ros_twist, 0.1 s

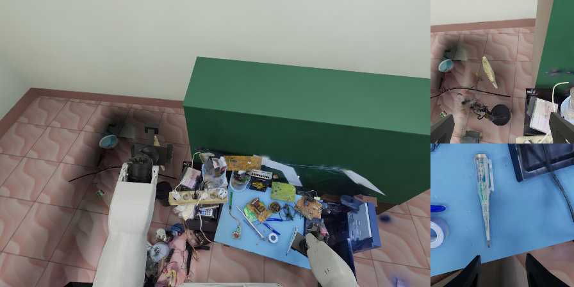R 317 -317 92, 9 -5 -99, -55 -84 0, 43. L 591 282 502, 78 7 -62, -3 -99 -16, 89. Base. Camera 158 59 1149, 57 1 -82, 0 -100 -1

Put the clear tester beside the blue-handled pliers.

right_twist: {linear: {x: 0.000, y: 0.000, z: 0.000}, angular: {x: 0.00, y: 0.00, z: 0.00}}
right_gripper: {position: 0.043}
left_twist: {linear: {x: 0.000, y: 0.000, z: 0.000}, angular: {x: 0.00, y: 0.00, z: 0.00}}
left_gripper: {position: 0.089}
cmd_vel: {linear: {x: 0.051, y: 0.007}, angular: {z: 0.01}}
